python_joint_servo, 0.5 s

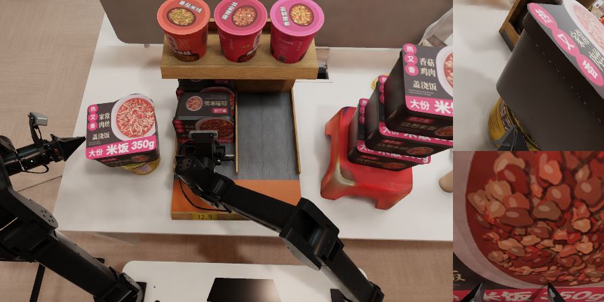R joints 57 136 99 3 50 27, 433 120 73, 92 2 -38, 2 -100 1, 44. L joints 47 121 104 -88 69 72, 379 450 170, 58 -73 -36, -50 -67 55, 0. Camera 60 46 873, 39 1 -92, 3 -100 0
right.servo_j([0.988, 2.369, 1.721, 0.059, 0.879, 0.472])
right.gripper.move(0.044)
left.servo_j([0.812, 2.109, 1.809, -1.529, 1.197, 1.257])
left.gripper.move(0.000)

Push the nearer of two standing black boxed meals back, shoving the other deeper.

right.servo_j([0.998, 2.215, 1.595, 0.047, 0.764, 0.522])
right.gripper.move(0.000)
left.servo_j([0.812, 2.109, 1.809, -1.529, 1.196, 1.257])
